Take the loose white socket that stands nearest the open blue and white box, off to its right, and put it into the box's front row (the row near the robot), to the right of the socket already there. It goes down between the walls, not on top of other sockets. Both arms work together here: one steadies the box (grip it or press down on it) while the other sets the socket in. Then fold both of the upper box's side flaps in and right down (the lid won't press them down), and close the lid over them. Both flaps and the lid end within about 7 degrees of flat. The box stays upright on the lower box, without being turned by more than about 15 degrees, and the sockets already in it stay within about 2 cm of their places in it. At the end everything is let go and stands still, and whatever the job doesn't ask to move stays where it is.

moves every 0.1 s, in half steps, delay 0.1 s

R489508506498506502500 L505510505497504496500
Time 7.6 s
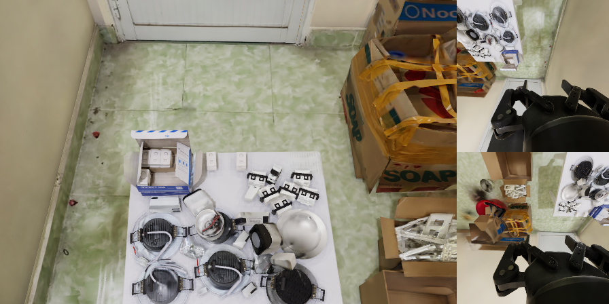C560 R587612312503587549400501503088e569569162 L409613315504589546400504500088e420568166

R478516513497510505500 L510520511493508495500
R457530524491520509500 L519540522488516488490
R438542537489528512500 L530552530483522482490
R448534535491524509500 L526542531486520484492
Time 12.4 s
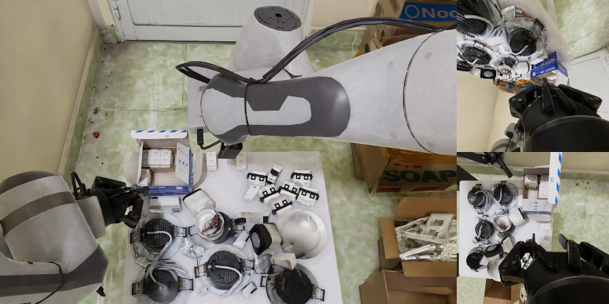C560 R495685360476597497495502600063e565561276 L457685334553565554427501569000e423543245

R492510517 L503496504
R496506517 L501498504
R498500516 L501498504
R500498516
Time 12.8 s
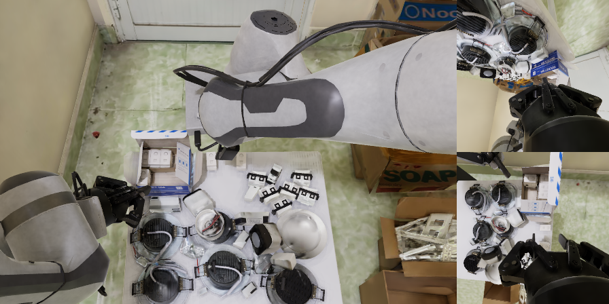C560 R494686361476597497495502600063e564562277 L458685335553565555427501569000e423543245

R500496514
R500498514
R499498510
R499500506
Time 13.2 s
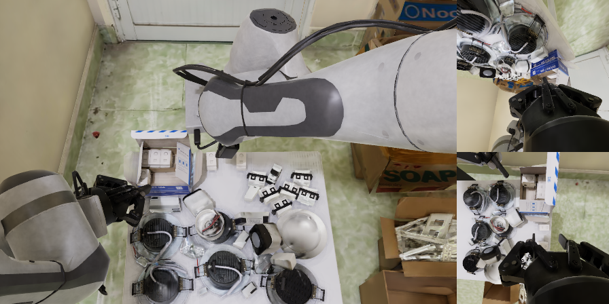C560 R494686362476597498496501600063e564562277 L458684335553565555427501569000e423543245

hold
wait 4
R498514500
R496530499
R490550497
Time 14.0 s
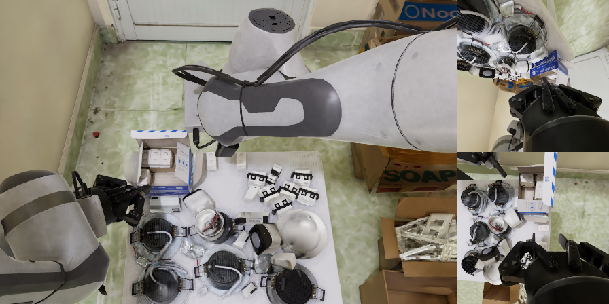C560 R493687363476597498496501600063e564563278 L458684335553565555427501569000e423543245

R485566496
R484570498
R484566498
R486554502
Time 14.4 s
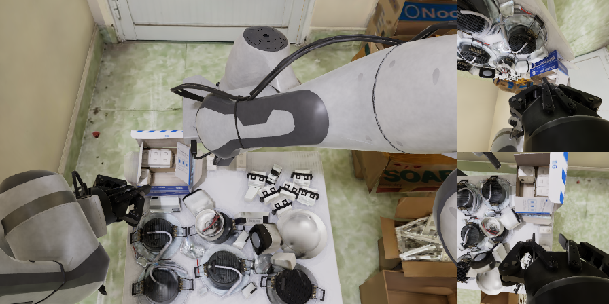C560 R492696362476597498496501600063e562567281 L458684335553565555427501569000e423543245

R490532503
R493524505
R493518505
R494518503
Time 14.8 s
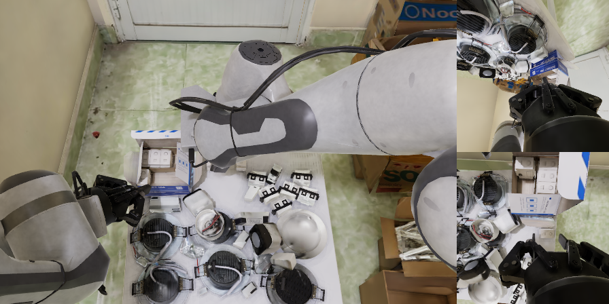C560 R490702362476597498496501600063e561570285 L458684335553565555427501569000e423543245

R494516503
R494518501
R494518503
R494518503
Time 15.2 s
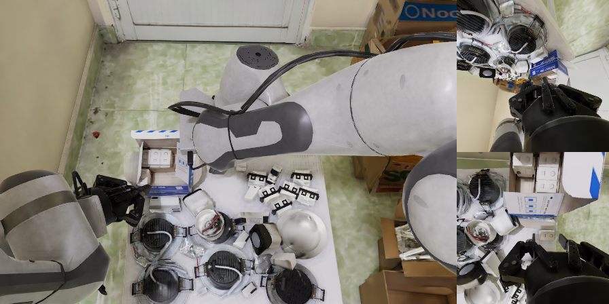C560 R489705362476597498496501600063e560572286 L458684335553565555427501569000e423543245

R496514503
R496508503
hold
hold
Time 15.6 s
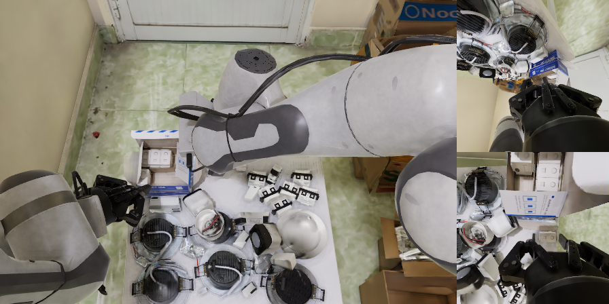C560 R489707362476597498496501600063e559573287 L458684335553565555427501569000e423543245

hold
R500500500502500500460
R502500500502500500460
R502500498500500500460
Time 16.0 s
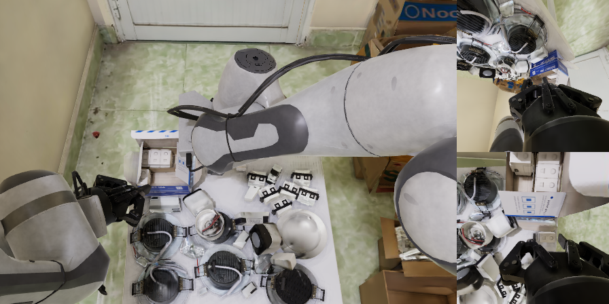C560 R489707363476597498496501600055e559574287 L458684335553565555427501569000e423543245

R501500496500500500460
R501500496500500500460
R501500496500500500461
R501500496500500500461
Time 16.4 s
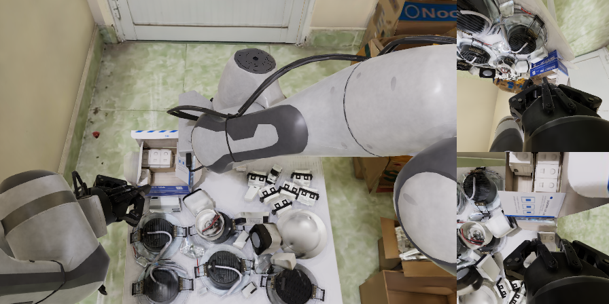C560 R489707363476597499496500600040e559574287 L458684335553565555427501569000e423543245

R501500496500500500461
R501500496
R501500496
R501500496
R501500496
R501500496
R501500496
R501500496
R501500496
R501500496
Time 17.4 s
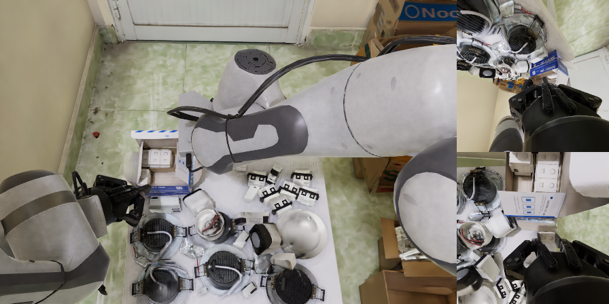C560 R489707363476597499496500600040e559573287 L458684335553565555427501569000e423543245

R501500496
R501500496
R501500496
R501500496
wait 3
R505492493
R510482486
R518482471
R525482462
R528482456
